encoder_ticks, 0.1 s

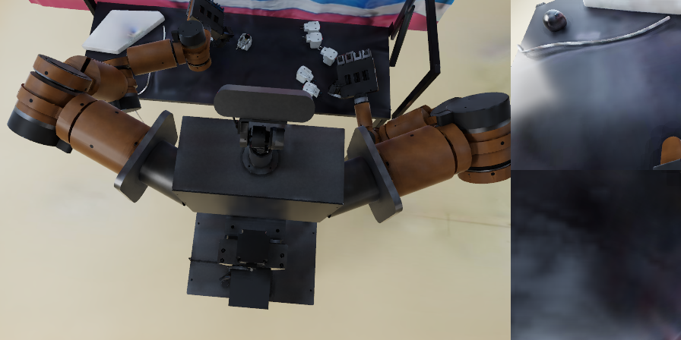R joints 126 -68 -20 66 -60 -99 -61, 473 -298 16, 40 -11 -91, -85 34 -41, 21, tips -96 -82 141, -85 -98 141, -62 -115 139, -37 -90 43, -19 -109 36. L joints -114 -88 138 -82 -128 -75 134, 589 265 26, -13 40 -91, 85 51 10, 89, tips -94 65 156, -130 157 151, -107 179 150, -36 90 44, -19 109 34. Camera -296 -2 1281, 27 1 -96, 8 -100 1
3481,1279,1823,2799,1370,916,1354,21,-96,-82,141,-85,-98,141,-62,-115,139,-37,-90,43,-19,-109,36,746,1044,3615,1109,593,1198,3570,89,-94,65,156,-130,157,151,-107,179,150,-36,90,44,-19,109,34

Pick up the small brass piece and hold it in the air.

3481,1279,1823,2800,1370,917,1353,20,-96,-82,141,-85,-98,141,-61,-115,139,-37,-90,43,-19,-109,36,746,1044,3615,1109,593,1198,3570,89,-94,66,156,-130,157,151,-107,179,150,-37,90,43,-19,110,34
